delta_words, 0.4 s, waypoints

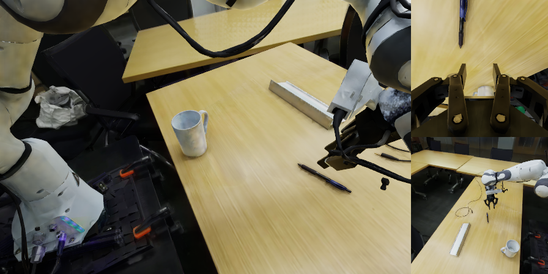R 187 427 365, -42 85 32, -60 1 -80, 41. Camera 556, -12 66 74, 98 18 0

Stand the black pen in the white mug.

R right 50 down 85 near 8 tipaway 2 cw 11 tipleft 4 open 1
